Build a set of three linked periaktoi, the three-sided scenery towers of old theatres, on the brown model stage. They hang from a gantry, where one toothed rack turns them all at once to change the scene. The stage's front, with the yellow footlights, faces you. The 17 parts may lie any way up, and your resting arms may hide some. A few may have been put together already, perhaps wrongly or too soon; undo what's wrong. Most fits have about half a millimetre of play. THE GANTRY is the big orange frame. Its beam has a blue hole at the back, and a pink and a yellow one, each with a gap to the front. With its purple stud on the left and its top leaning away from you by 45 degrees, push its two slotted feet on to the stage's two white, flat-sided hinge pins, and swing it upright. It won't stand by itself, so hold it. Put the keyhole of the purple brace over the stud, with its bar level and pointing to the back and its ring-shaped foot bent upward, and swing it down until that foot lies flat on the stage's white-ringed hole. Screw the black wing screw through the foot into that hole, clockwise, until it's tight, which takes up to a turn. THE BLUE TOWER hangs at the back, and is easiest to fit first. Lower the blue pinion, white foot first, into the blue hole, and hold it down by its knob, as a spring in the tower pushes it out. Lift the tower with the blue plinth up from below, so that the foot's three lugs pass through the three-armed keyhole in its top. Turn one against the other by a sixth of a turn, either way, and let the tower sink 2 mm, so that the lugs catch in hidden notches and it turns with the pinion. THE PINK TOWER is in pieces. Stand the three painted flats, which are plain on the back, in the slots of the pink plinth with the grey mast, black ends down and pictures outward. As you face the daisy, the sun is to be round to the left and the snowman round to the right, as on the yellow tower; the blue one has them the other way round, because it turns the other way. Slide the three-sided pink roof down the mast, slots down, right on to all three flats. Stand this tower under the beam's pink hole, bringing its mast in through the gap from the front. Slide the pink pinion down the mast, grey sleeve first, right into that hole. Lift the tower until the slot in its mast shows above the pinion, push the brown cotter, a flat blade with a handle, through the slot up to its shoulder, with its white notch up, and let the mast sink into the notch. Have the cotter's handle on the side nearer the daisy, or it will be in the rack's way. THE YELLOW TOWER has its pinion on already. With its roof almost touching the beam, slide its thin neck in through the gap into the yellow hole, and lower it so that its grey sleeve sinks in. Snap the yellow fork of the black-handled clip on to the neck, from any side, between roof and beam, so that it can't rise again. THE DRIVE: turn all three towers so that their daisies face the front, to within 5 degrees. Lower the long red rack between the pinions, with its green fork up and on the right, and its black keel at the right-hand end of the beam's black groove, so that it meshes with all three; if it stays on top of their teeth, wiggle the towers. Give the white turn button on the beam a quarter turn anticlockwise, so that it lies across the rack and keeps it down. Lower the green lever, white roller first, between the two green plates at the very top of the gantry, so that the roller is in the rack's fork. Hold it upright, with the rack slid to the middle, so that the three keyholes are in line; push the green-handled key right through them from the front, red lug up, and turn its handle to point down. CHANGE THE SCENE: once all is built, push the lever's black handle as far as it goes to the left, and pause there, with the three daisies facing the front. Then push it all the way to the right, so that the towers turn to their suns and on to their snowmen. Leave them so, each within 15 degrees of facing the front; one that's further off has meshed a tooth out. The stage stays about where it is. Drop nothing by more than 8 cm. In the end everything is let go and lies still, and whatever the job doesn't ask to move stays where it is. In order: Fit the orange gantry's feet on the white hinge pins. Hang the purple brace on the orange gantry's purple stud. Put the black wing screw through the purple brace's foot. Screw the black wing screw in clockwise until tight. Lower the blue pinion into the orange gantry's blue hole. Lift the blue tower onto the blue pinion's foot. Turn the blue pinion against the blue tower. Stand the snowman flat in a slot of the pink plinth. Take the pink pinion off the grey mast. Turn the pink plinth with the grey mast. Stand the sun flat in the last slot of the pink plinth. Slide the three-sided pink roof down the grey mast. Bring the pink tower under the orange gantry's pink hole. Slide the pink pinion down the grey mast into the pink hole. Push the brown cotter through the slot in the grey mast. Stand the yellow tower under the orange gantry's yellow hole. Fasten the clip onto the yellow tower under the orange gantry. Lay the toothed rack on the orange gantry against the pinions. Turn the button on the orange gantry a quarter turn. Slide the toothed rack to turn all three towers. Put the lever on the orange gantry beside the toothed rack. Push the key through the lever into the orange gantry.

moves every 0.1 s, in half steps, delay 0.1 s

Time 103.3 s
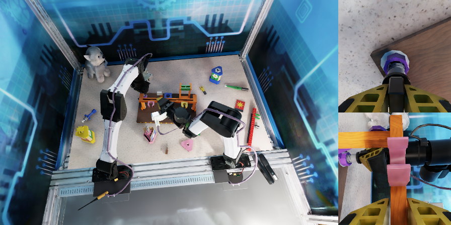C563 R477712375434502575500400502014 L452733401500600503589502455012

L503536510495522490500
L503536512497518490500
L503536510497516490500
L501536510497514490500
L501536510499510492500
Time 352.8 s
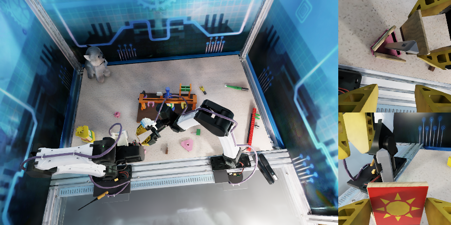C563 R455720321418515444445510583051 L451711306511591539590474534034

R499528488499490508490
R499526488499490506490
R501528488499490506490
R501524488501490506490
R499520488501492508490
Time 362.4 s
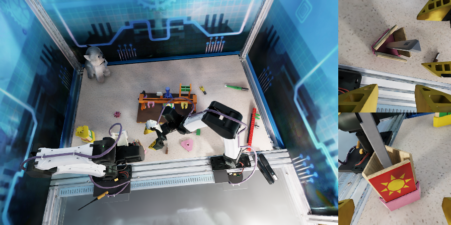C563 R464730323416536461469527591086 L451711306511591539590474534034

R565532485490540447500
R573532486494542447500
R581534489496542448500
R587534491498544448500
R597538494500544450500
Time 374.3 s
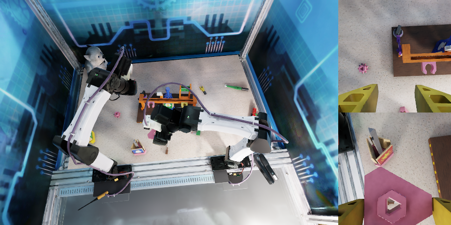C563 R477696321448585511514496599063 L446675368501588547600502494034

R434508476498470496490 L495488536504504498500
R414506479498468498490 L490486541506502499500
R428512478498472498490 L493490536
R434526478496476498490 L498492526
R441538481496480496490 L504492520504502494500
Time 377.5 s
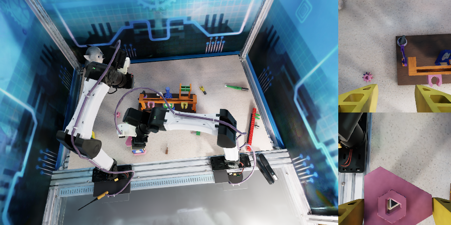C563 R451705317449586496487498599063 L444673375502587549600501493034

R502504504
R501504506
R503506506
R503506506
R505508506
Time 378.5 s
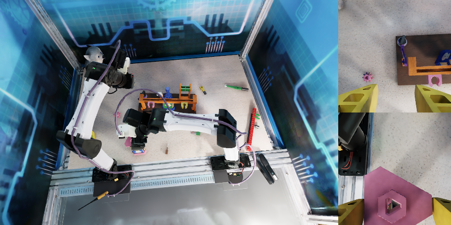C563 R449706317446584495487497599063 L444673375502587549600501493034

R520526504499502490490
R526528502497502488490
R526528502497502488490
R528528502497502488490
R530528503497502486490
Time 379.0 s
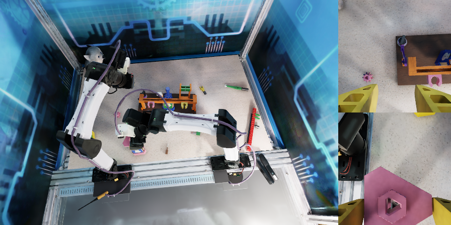C563 R448706317443582495487496599063 L444673375502587549600501493034

R528528502497502486490
R524526502497502486490
R524526500497502486490
R522524500499502488490
R520524502499502488490
R520524502499502488490
R518524502499502488490
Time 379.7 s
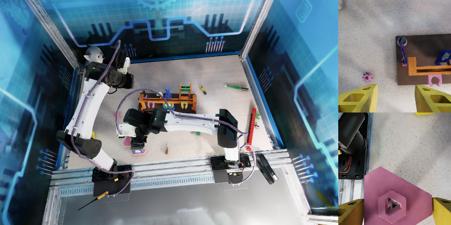C563 R449706317444582495487497599063 L444673375502587549600501493034

R518524502499502488490
R518524502499502488490
R518524502499502488490
R520524502499502488490
R518522502499502488490
R518524502499502488490
R518522502499502488490
R518522502499502488490
R518522502499502488490
R518516502499502488490
R518508502499502488490
R518500502499502488490
R516492503499502490490
R510490505501502492490
R505490506501502494490
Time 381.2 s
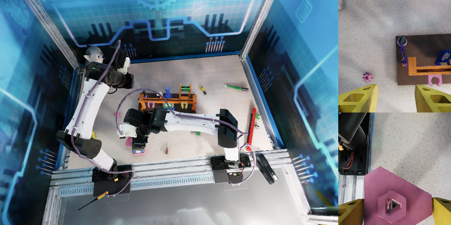C563 R451706316446584494486499599063 L444673375502587549600501493034

R501492506
R499492508
R497492508
R497492508
R495492508
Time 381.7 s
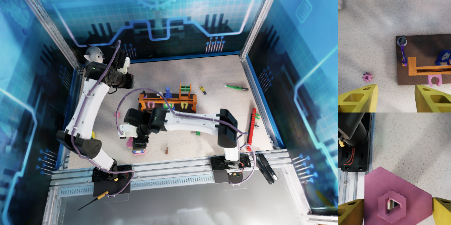C563 R452706316449586493486500599063 L444673375502587549600501493034

R493490509
R493490507
R493490507504502504490
R493490507503502506490
R494490505501502506490
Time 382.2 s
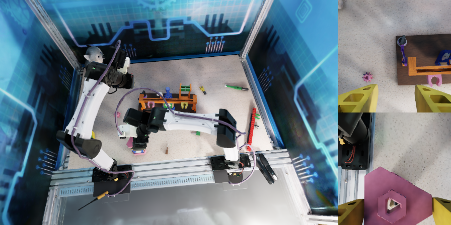C563 R452706316451587493486500599063 L444673375502587549600501493034

R494492505502502504490
R494492505
R494492505
R494492505
R494492503
R494492499
R494492497
R494492497
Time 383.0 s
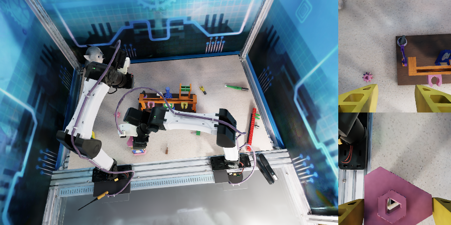C563 R452706317451587494487500599063 L444673375502587549600501493034

R494492497
R494492497
R496494498
R496494498
R498494496
R498496496
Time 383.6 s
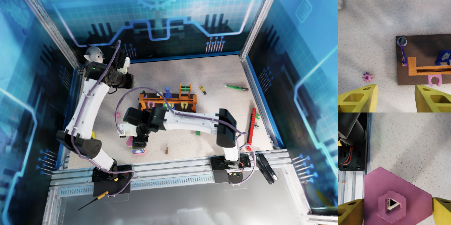C563 R452706317450586494487499599063 L444673375502587549600501493034

R498496496
R498496498
R500496498
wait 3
R502500500
R504500500
R504500500
R504500500
R504500500
R504500500
R504500498
R504502498
R504502498
R506502501
R506500499
R504498498
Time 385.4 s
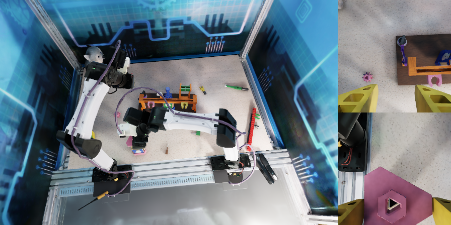C563 R452706317450586494487499599063 L444673375502587549600501493034

R502494498
R502496500
hold
hold
hold
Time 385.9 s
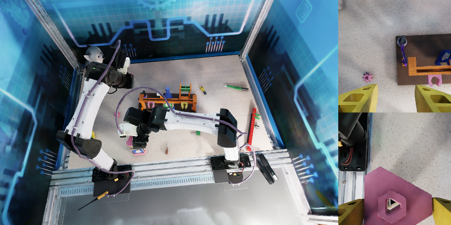C563 R452706317449586494487499599063 L444673375502587549600501493034

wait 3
R500504500
R500506500
R500506500
R498504500
hold
R498504500
R498504500
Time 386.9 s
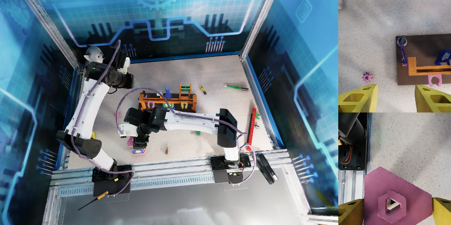C563 R452707317450586494487499599063 L444673375502587549600501493034

R498504500
R500504500
R500504500
hold
hold
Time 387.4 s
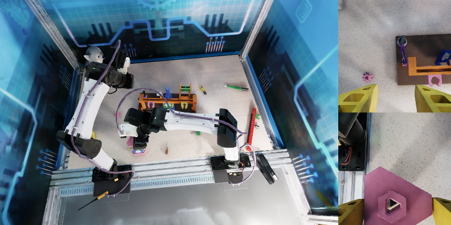C563 R452707317449586494487499599063 L444673375502587549600501493034

hold
R500504500
R500508500
R500510500
R500510500
R500508500
R500508502
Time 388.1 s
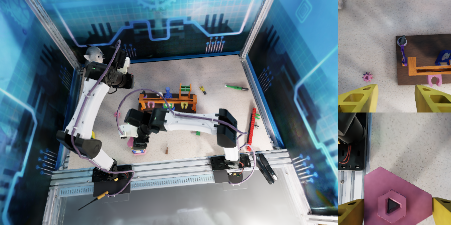C563 R452709317450586494487499599063 L444673375502587549600501493034

R498506502
R498506500
R498504500
R498508500
hold
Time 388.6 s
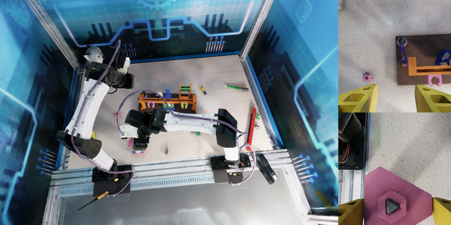C563 R452710317450586494487499599063 L444673375502587549600501493034

hold
hold
hold
R494504503502500504490
R490512503
R492520501
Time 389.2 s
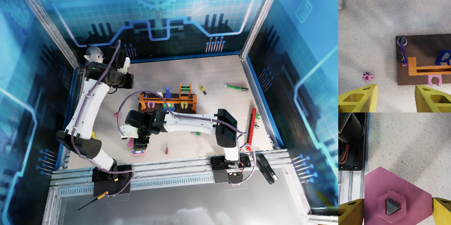C563 R452712317449586494487499599063 L444673375502587549600501493034

R492524499504498502490
R494528499
R496530502
R498532502
R498534502
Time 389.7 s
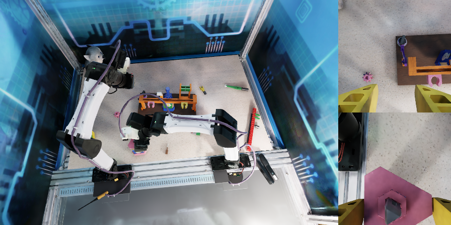C563 R452716317448585495487498599063 L444673375502587549600501493034

R498524502
R496520502502498498490
R498520502
R500520502
R500524502
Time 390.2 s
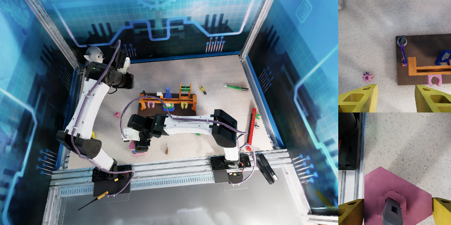C563 R452719317448585495488498599063 L444673375502587549600501493034

R500526502
R502528502
R502532500501500494490
R504534500501500492490
R504534502501500492490
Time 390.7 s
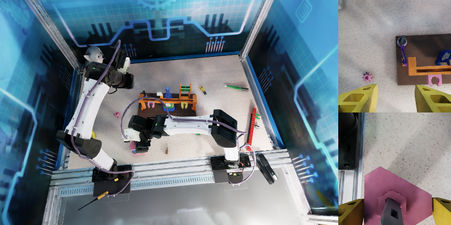C563 R452721317448585495488498599063 L444673375502587549600501493034

R504532502501498494490
R504532500501498492490
R502530500501498492490
R502526500501498494490
R502526502501498494490
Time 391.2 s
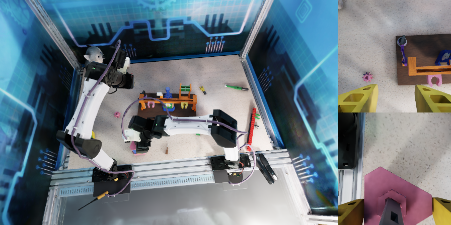C563 R452722317448585495488498599063 L444673375502587549600501493034

R502526502501498494490
R502526500501498494490
R502526500501498494490
R502522500501500494490
R502512500
R502504500
hold
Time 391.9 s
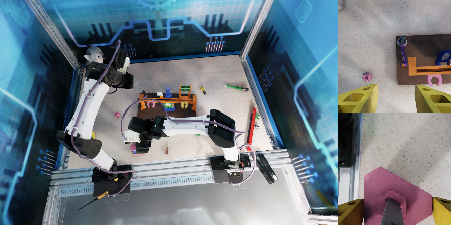C563 R452725317450586495487498599063 L444673375502587549600501493034

hold
R502500500500500498525
R502500500500500498525
R502500500500500498521
hold
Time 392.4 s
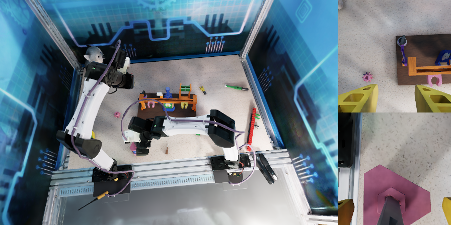C563 R452725317450586495487498599087 L444673375502587549600501493034

hold
hold
R514484499498498498500
R530472501498498496500
R534454507498506498500
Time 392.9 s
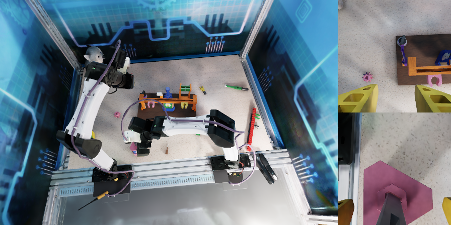C563 R454726317452588495487499599087 L444673375502587549600501493034

R531434511500512502500
R523428512498526502500
R517432513498538502500
R507438513498548500500
R501442508498556498500
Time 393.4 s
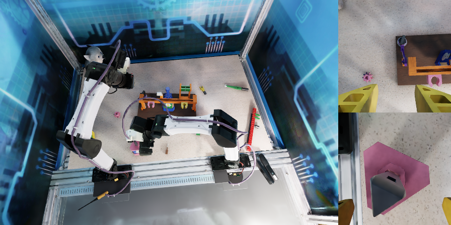C563 R459724318458591498496500600087 L444673375502587549600501493034

R496438504500560498500
R494444496500560498500
R498458496500562496460
R504474500501564494460
R506478503501566494466
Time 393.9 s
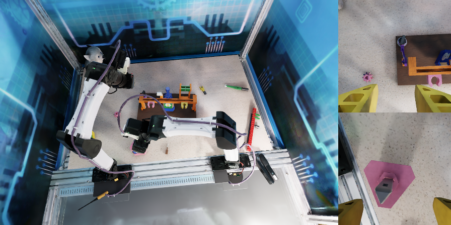C563 R457714317461591512527499596058 L444673375502587549600501493034

R508474501502566496486
R508466501506566501493
R508464501508566505500
R508464499509564507500
R506464499511560509500
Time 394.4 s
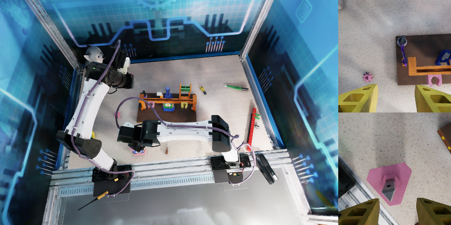C563 R456710315468591526557497582034 L444673375502587549600501493034

R502470496509548509500
R502476498507536507500
R500482500505526506500
R498484500505520506500
R500486500506516504500
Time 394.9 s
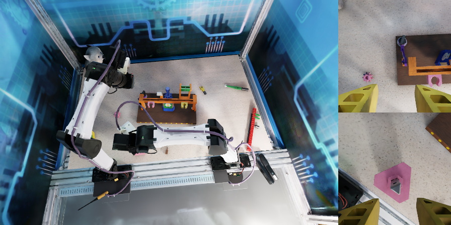C563 R454706313471589535573498568034 L444673375502587549600501493034

R496482496505514506500
R496480496505516506500
R498482498505514506500
R500486502506512504500
R504490504504508502500
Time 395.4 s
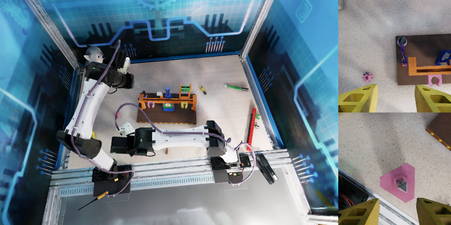C563 R453704312470588537577499564034 L444673375502587549600501493034

R503490506504508502500
R502490504504506502500
R502490504504506502500
R502492504504506502500
R502494502
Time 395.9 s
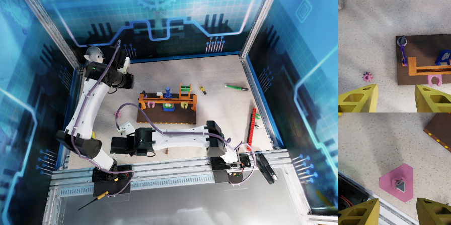C563 R453704312470587539578499562034 L444673375502587549600501493034

hold
hold
hold
hold
hold
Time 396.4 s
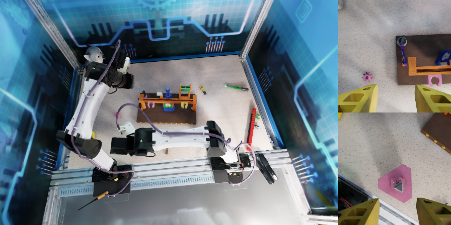C563 R453703312471587540579499561034 L444673375502587549600501493034

R490508505500500504500
R481516510499500508500
R483528515
R483538517500500502500
R487534513
R489528515
R494530518
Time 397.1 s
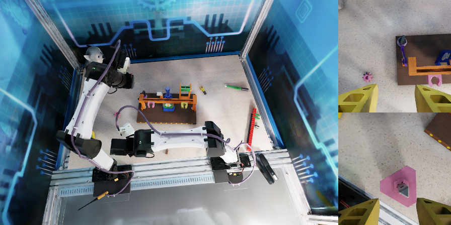C563 R452706312470586540579499561034 L444673375502587549600501493034

R496532520500500498500
R496526520
R494522520
R496526520500500498500
R498528518
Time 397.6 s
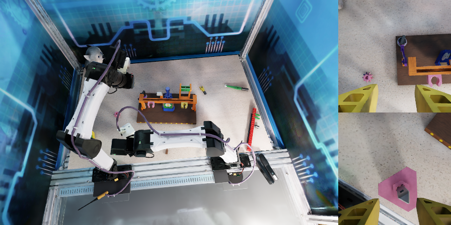C563 R452709313470587540580499560034 L444673375502587549600501493034

R499524516
R499520514
R497518514
R497518514
R499518514
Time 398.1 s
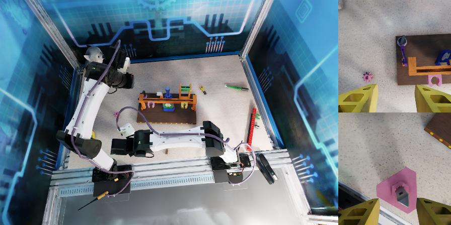C563 R451710314471587541580499560034 L444673375502587549600501493034

R499514512
R499508508
R496502502
hold
hold
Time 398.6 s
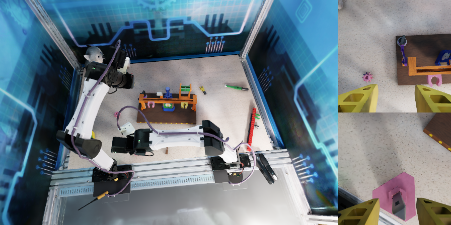C563 R451712316471587541580498560034 L444673375502587549600501493034

hold
R502502496
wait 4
R500500498498500500466
R500500498498500500466
R500500498498500500487
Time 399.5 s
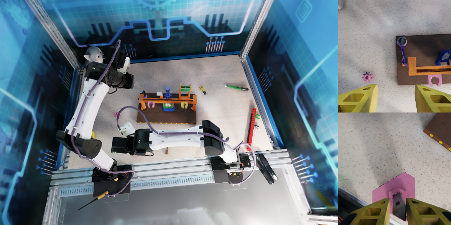C563 R451712316471587541580498560012 L444673375502587549600501493034

R502500498498500500489
R502500498498500500489
R502500498498500500489
R508482497498498496490
R514466497499498494490
R506448497498500498490
R496432500502500504490
R492442503503500506490
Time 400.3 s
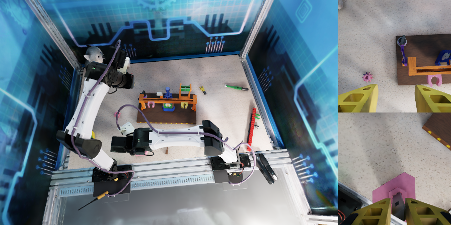C563 R452710315473588539579497561011 L444673375502587549600501493034

R498460504
R502478502
R502482502
R498480504
R496478504
